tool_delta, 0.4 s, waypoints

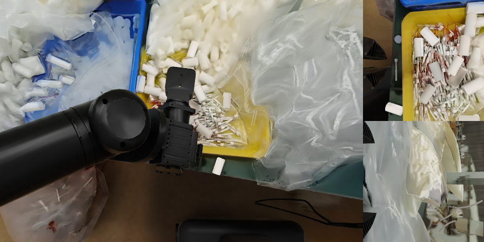R 682 535 175, -35 27 90, 93 1 36, 94. L -10 684 83, 0 100 -1, 99 0 -13, 13. Camera 780, 1 97 22, 100 -1 0

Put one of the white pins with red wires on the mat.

L506499490500502500501
